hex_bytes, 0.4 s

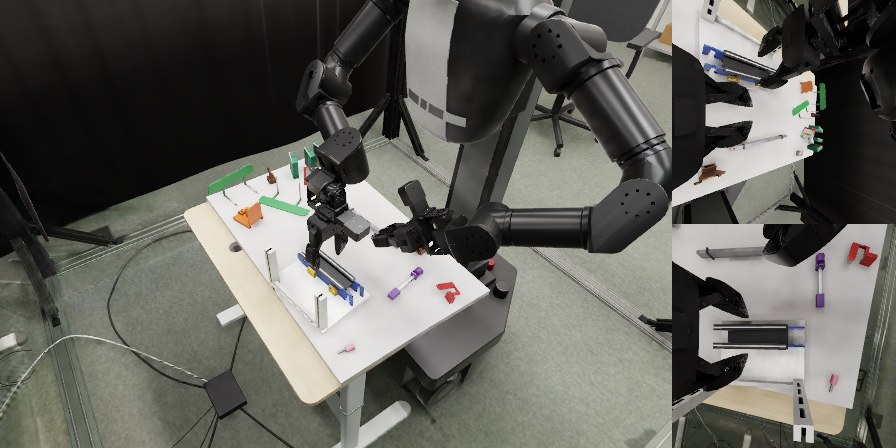R -22 884 765, 1 100 -1, -73 0 -69, 69. L 111 829 807, -53 61 59, 74 0 67, 26. Camera 964, 0 70 72, 100 0 0

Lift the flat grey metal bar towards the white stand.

8078037FD80080080041088F9CC9667FA7747FCB1D
